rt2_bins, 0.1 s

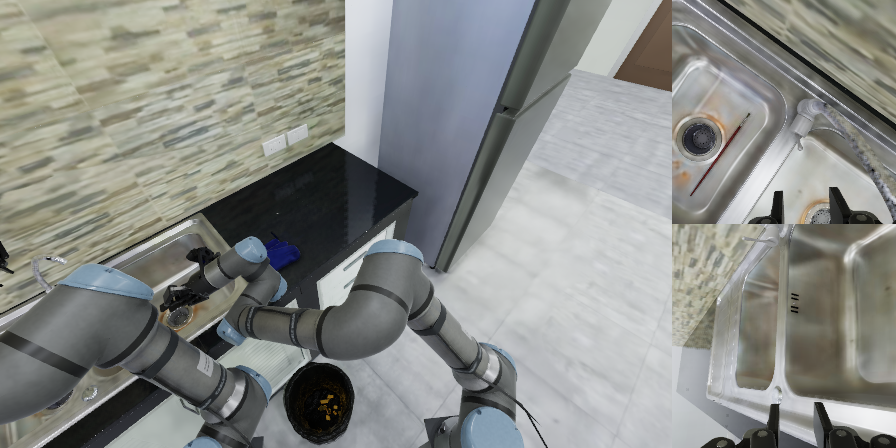R 374 468 121, -23 86 -45, 33 -36 -87, 26. L 434 860 246, 17 10 -98, 96 -26 14, 34. Camera -53 5 872, 68 -3 -73, -8 -100 -3

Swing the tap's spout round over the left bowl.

0 128 128 128 128 128 128 179 138 117 133 139 130 133 155
